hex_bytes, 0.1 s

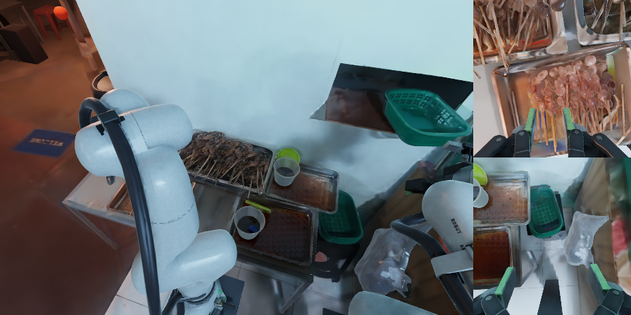R 533 570 363, 13 89 44, 95 1 -31, 91. L -444 837 697, 9 96 26, 91 3 -42, 38. Camera 1055, 0 75 66, 100 0 0

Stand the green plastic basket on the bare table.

80080080080080080000C8DD91D7BD7FE80283E955
